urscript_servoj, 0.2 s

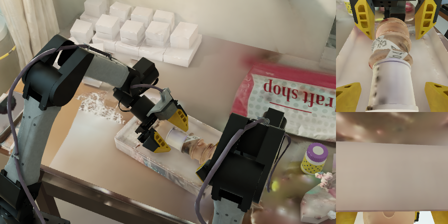R joints -5 96 47 -32 -44 103, 294 -139 50, 17 69 -71, -97 25 1, 83. L joints -18 125 75 -34 66 81, 326 -34 51, -24 -88 -41, -97 25 3, 75. Camera -385 -273 1052, 60 22 -77, 34 -94 0
servoj([-0.0899, 1.6837, 0.8191, -0.5575, -0.7691, 1.8011]) # right
rq_move(31) # right
servoj([-0.3159, 2.1763, 1.3127, -0.5918, 1.1482, 1.4140]) # left
rq_move(52) # left

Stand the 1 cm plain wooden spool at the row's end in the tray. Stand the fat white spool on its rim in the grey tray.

servoj([-0.0876, 1.6603, 0.8739, -0.6268, -0.7772, 1.8094]) # right
rq_move(28) # right
servoj([-0.3198, 2.1515, 1.3462, -0.6421, 1.1477, 1.4049]) # left
rq_move(51) # left
